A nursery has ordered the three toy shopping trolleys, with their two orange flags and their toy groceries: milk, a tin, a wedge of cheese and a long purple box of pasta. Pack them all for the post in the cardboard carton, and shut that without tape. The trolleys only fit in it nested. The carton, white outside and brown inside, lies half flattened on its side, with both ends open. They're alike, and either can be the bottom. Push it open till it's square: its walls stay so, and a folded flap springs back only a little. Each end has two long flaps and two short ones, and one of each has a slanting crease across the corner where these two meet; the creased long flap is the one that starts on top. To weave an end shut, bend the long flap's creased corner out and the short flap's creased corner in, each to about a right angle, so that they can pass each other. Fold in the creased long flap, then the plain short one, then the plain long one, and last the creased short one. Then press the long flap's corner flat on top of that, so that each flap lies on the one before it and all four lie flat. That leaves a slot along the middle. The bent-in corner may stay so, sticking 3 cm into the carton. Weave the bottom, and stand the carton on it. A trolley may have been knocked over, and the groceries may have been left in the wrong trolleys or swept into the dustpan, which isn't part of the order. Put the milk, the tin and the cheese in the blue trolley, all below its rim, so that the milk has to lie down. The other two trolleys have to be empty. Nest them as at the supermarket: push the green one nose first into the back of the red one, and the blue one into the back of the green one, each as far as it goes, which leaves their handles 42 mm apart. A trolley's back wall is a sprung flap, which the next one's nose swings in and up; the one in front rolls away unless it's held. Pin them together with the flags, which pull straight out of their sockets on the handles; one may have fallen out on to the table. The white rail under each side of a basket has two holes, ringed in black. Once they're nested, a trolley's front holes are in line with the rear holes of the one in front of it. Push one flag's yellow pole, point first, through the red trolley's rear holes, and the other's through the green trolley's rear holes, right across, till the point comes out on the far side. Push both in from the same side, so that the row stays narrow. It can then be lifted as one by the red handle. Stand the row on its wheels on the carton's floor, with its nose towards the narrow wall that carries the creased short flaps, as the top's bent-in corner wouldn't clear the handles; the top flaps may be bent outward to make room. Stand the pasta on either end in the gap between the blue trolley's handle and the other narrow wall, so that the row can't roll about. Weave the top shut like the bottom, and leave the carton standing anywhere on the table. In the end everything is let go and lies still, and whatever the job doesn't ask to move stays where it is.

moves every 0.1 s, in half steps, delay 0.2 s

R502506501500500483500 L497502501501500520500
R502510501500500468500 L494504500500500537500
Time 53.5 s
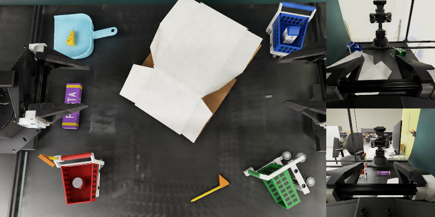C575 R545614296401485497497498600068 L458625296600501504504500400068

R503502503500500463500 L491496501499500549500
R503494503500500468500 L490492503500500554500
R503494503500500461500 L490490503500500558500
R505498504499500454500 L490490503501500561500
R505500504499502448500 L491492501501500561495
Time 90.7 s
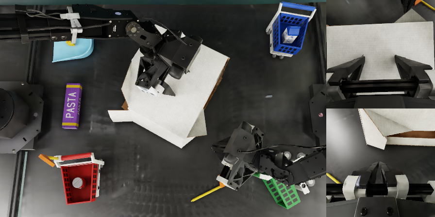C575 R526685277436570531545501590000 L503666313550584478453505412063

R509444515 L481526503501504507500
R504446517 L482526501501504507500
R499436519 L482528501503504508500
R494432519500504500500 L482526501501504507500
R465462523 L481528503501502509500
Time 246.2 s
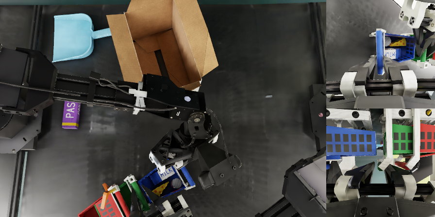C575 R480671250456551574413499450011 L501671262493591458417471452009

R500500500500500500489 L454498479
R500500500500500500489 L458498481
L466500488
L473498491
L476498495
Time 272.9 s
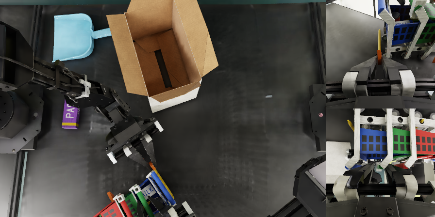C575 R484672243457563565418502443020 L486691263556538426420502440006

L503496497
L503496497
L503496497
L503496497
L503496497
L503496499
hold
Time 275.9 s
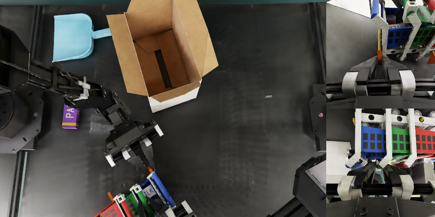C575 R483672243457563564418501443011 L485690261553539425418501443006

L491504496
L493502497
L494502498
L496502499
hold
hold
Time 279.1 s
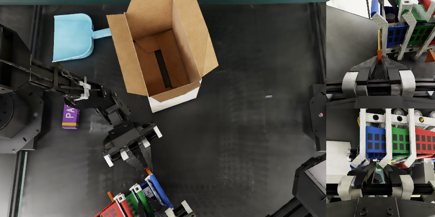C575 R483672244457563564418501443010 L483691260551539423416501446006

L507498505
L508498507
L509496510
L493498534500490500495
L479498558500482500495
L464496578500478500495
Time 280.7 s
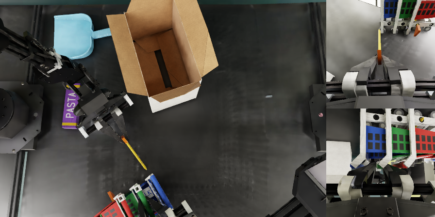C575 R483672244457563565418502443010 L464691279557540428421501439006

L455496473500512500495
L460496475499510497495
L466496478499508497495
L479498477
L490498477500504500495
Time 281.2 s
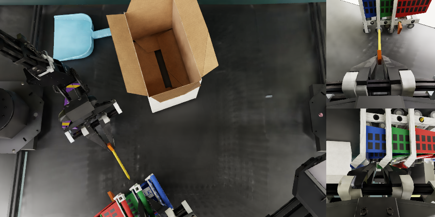C575 R483672244457563565418502443010 L456691274552540424417502444006

L495498476
L497498481
L500498483
L504498484
L501498487
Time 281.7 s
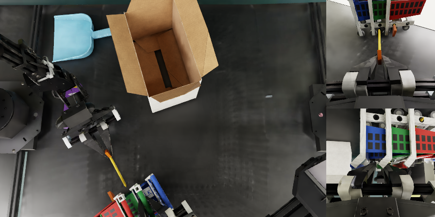C575 R483672244457563565418502443010 L457691270550539423416502446006

L499498493
L498498499
hold
hold
hold
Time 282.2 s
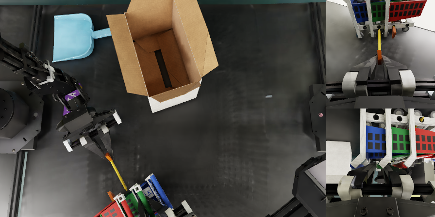C575 R483672244457563565418502443010 L457691269550540423416502446006

hold
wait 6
L501500498
L503500497
L504500495
L503500493
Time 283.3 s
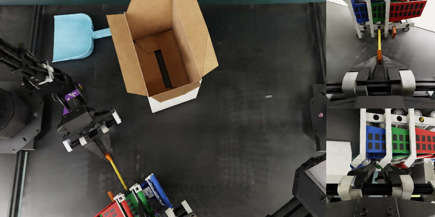C575 R483672244457563565418502443010 L457691269551540423416502446006

L505502493
L505500493
L505502493
L507500494
L507500494
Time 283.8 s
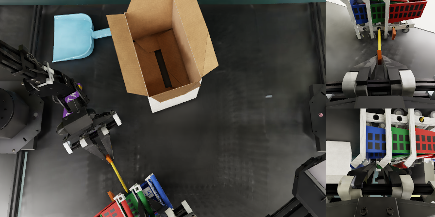C575 R483672244457563565418502443010 L457691267550540423416502446006

L509500495
L508500497
L507500499
L506500500
L508500501
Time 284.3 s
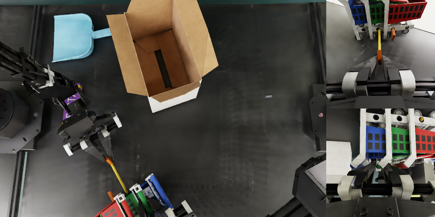C575 R483672244457563565418502443010 L457691267550540423416502446006

L508500501
L506500500
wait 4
L501500498
L502500494
L502500494
L503500493
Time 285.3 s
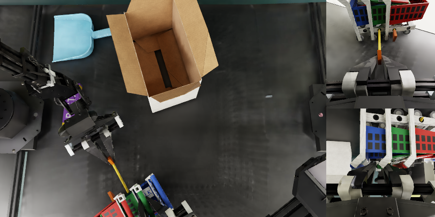C575 R483672244457563565418502443010 L459691266550540423416502446006

L505500493
L505500493
L506500491
L508500490
L510500487
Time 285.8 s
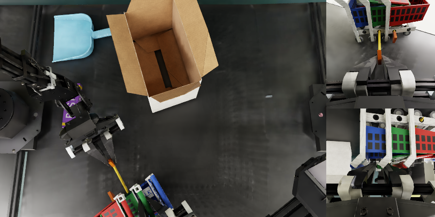C575 R483672244457563565418502443010 L459691265550540423416502446006

L510500485
L510500487
L509500489
L510500487
L508500486
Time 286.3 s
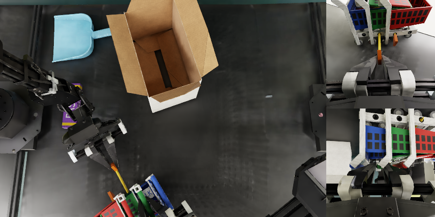C575 R483672244457563565418502443010 L461691262550540423416502446006

L510500487
L510500487
L509500489
L509500489
L510500487
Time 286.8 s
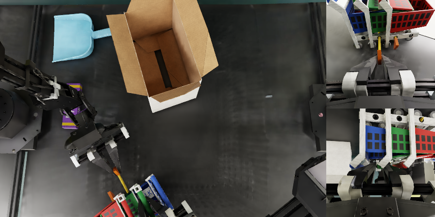C575 R483672244457563565418502443010 L463691259550540423416502446006

L510500487
L512500487
L510500487
L510500487
L510500487
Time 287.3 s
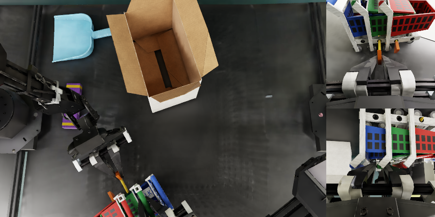C575 R483672244457563565418502443010 L464691256550540423416502446006

L510500487
L508500490
L507500492
L507498492
L508498490
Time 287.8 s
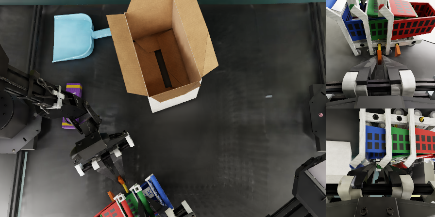C575 R483672244457563565418502443010 L466691254550540423416502446006

L508498490
L508500490
L509500489
L509498489
L510498491
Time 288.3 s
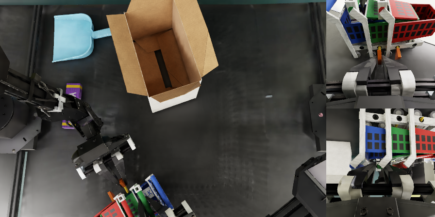C575 R483672244457563565418502443010 L467691252550540423416502446006

L508498490
L510500487
L510498485
L511498483
L510498487
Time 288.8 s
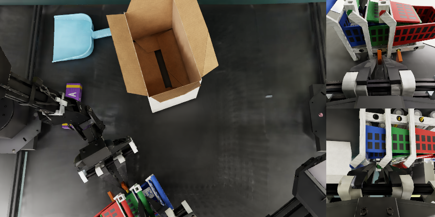C575 R483672244457563565418502443010 L468691250550540423416502446006

L507498494
L503498497
L503498497
L503498497
L503498497
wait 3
R500500500500500500514
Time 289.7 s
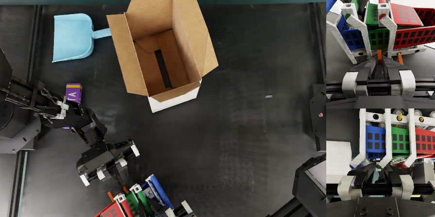C575 R483672244457563565418502443010 L469691248550540423416502446006

R500500500500500500506
hold
hold
hold
hold
hold
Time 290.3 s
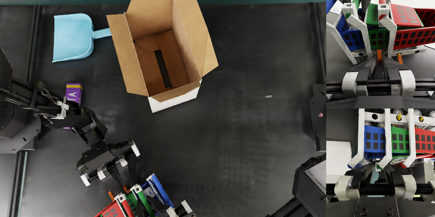C575 R483672244457563565417502444016 L470691248550540423416502446007

R506476490 L498500499499500502514
R515452480 L498500499500500500513
R518422471497498501505 L482474534500500500510
R519398463496494505505 L464450567
R520384487482504512508 L468428569503498503500
R522386520472516517505 L475424550509498506500
R525402566462534519500 L481434505513508512500
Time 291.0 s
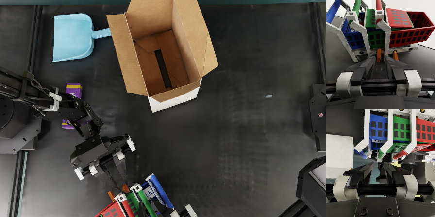C575 R487661242458564565417502444023 L466683255549540423416501446018

R528424602456548517500 L488444482517512516500
R533436615455554516500 L495456465520518519500
R541440612455554516500 L496462457523522518500
R554448597456554517500 L501470460527520518500
R560452591456554517500 L505474465530516516500
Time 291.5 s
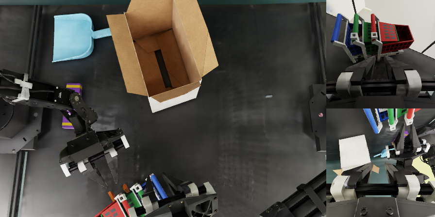C575 R493646261470577556405478479025 L462672251534554423411491455018

R568460583459554516500 L514474471533510513505
R573464581459556516500 L521472476535506510505
R579470573462556515500 L532466480538500502500
R580474569462556515500 L541460484538496496500
R584480560462556513500 L550452483535490488500
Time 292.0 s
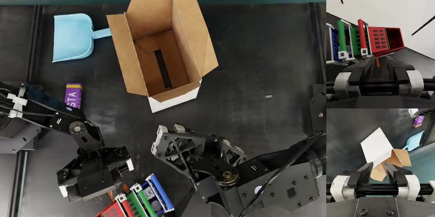C575 R508637281480589541410467529025 L462667244517576437410486459022

R586486554462558513500 L558446485532484485500
R590492545463560511500 L554466483524486484500
R588494538463560511500 L548486483516488483500
R589502531463560511500 L534498490507494488500
R589506525466558510500 L524494495501496492500
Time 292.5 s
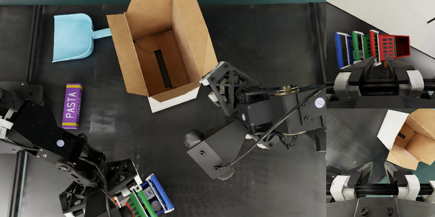C575 R528633293485596524438472573025 L470661240525587457413500451022

R586510516466558510500 L519492497498496495500
R587514509465558507500 L518492499498496495500
R583518503465560507500 L518492499498496495500
R582522501463560507500 L516492498498496495500
R549520496475538503500 L512492498
